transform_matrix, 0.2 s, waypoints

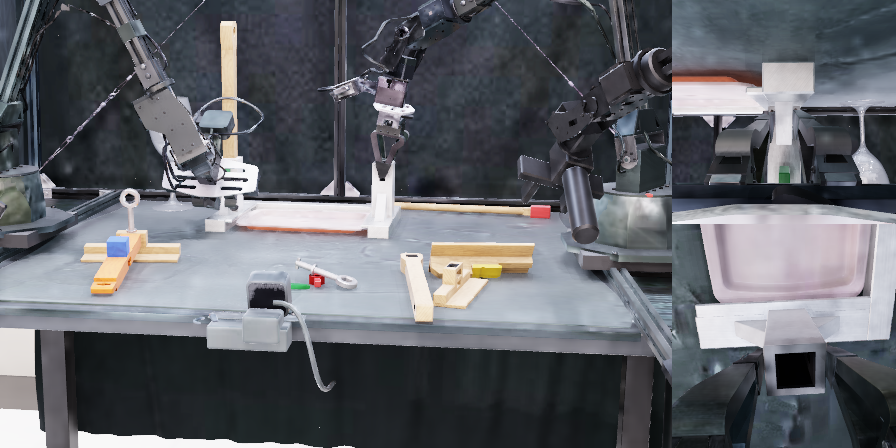R 217 -95 100, 2 20 -98, 100 -5 1, 36. L 191 165 38, 87 -4 -50, 4 100 0, 16. Camera -1398 -212 321, 97 12 -19, 12 -99 1
right matrix: 0.043 0.999 0.024 0.217 0.978 -0.047 0.203 -0.095 0.204 0.015 -0.979 0.100; gripper: 0.036
left matrix: -0.497 0.045 0.866 0.191 0.026 0.999 -0.037 0.165 -0.867 0.004 -0.498 0.038; gripper: 0.016

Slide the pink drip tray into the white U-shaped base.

right matrix: 0.043 0.999 0.013 0.214 0.978 -0.044 0.203 -0.094 0.203 0.004 -0.979 0.100; gripper: 0.000
left matrix: -0.500 0.061 0.864 0.189 0.039 0.998 -0.047 0.164 -0.865 0.010 -0.502 0.037; gripper: 0.000
